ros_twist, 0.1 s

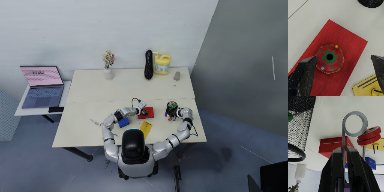R 318 -272 94, 25 54 -80, -95 31 -9, 2. L 367 -71 101, 35 -63 -69, -82 -56 10, 64. Camera -195 -49 1213, 54 -1 -84, -5 -100 -1

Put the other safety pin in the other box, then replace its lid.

right_twist: {linear: {x: 0.000, y: -0.008, z: 0.000}, angular: {x: 0.00, y: 0.00, z: 0.00}}
right_gripper: {position: 0.000}
left_twist: {linear: {x: 0.027, y: 0.008, z: -0.012}, angular: {x: 0.12, y: -0.09, z: 0.24}}
left_gripper: {position: 0.064}
